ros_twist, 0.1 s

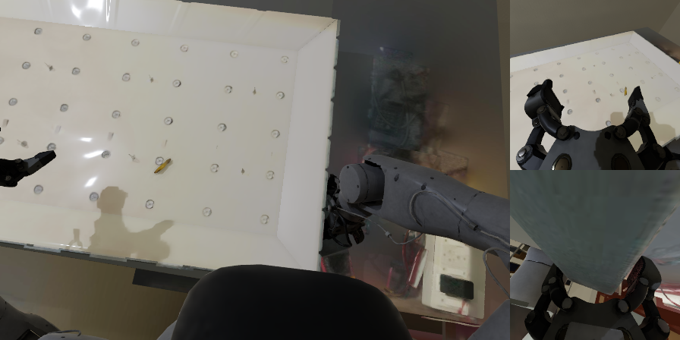R 280 -157 20, -41 10 -91, 31 -92 -24, 120. L 352 454 334, 89 -35 -27, -36 -93 2, 121. Camera 191 23 879, 27 4 -96, 15 -99 0

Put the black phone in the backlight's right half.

right_twist: {linear: {x: 0.016, y: -0.008, z: 0.008}, angular: {x: -0.09, y: -0.03, z: 0.08}}
right_gripper: {position: 0.113}
left_twist: {linear: {x: 0.000, y: 0.000, z: 0.000}, angular: {x: 0.00, y: 0.00, z: 0.00}}
left_gripper: {position: 0.121}
